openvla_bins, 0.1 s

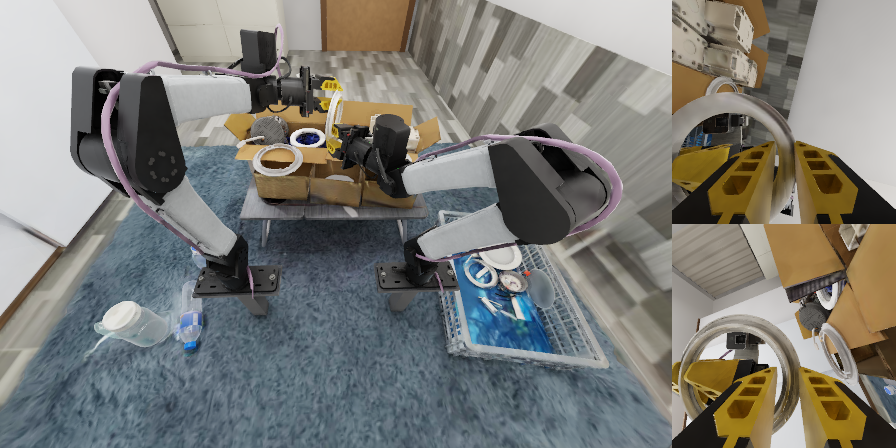R -12 -233 592, -71 -55 44, -22 77 60, 20. L 3 -311 540, 96 -9 26, 9 -79 -60, 17. Camera 799, 2 -61 -79

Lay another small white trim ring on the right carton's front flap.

128 128 128 128 128 128 34 128 128 128 128 128 128 27
